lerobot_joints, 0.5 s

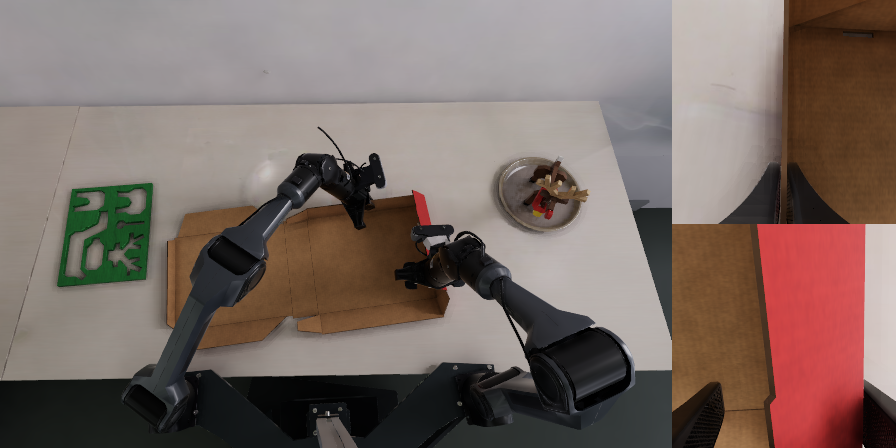R joints 12 89 -40 1 41 18, 234 -215 56, 8 5 -100, 4 -100 -5, 72. L joints -35 149 -126 -33 58 62, 421 -100 37, 2 -53 -85, -99 -12 5, 3. Camera 7 -11 956, 37 -1 -93, -2 -100 0
{"right_j1.pos": 12.3, "right_j2.pos": 88.8, "right_j3.pos": -39.6, "right_j4.pos": 0.8, "right_j5.pos": 40.7, "right_j6.pos": 17.8, "right_grip.pos": 72, "left_j1.pos": -35.2, "left_j2.pos": 149.0, "left_j3.pos": -126.0, "left_j4.pos": -33.2, "left_j5.pos": 57.7, "left_j6.pos": 62.1, "left_grip.pos": 3}

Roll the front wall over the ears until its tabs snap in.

{"right_j1.pos": 7.6, "right_j2.pos": 82.7, "right_j3.pos": -36.8, "right_j4.pos": -4.2, "right_j5.pos": 39.7, "right_j6.pos": 17.4, "right_grip.pos": 73, "left_j1.pos": -35.8, "left_j2.pos": 146.2, "left_j3.pos": -121.1, "left_j4.pos": -33.3, "left_j5.pos": 55.3, "left_j6.pos": 63.9, "left_grip.pos": 0}
